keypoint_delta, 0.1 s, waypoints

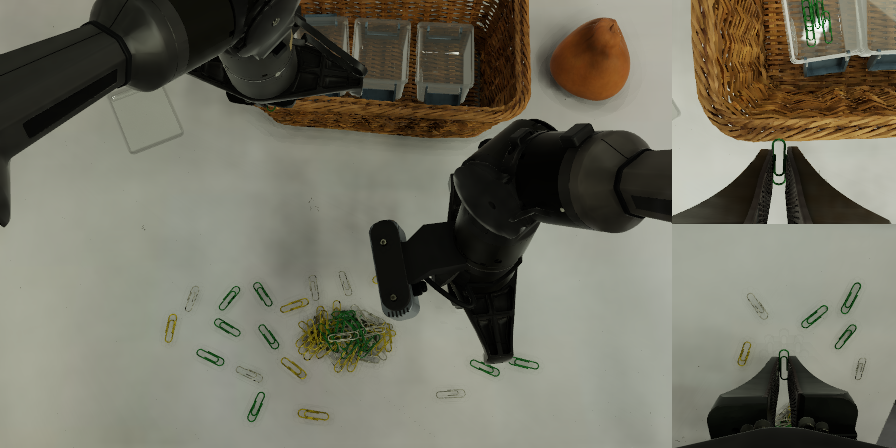R 110 680 248, 1 100 0, 12 0 -99, 6. L -64 595 411, 1 95 31, 99 4 -15, 6. Camera 724, -1 91 43, 100 1 0

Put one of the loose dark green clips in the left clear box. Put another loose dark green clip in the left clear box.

R500500501501500492500500504 L533507555489495513501497506
